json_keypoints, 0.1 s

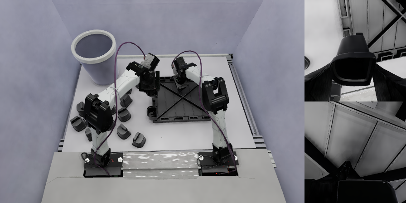R 448 -140 19, 25 10 -96, 34 -94 -1, 0. L 346 42 181, 38 -22 -90, -7 -98 20, 61. Camera -169 45 960, 49 0 -87, -2 -100 -1
{"right": {"points": [417.6, -152.1, 134.5, 444.2, -130.6, 19.1, 451.0, -149.4, 18.9]}, "left": {"points": [300.3, 68.4, 288.9, 343.1, 3.0, 189.4, 349.1, 81.7, 172.9]}}

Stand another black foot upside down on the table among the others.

{"right": {"points": [403.8, -152.4, 199.8, 439.6, -104.8, 95.1, 444.0, -123.6, 90.0]}, "left": {"points": [278.4, 86.9, 304.6, 344.6, 16.4, 230.8, 355.5, 52.1, 217.2]}}
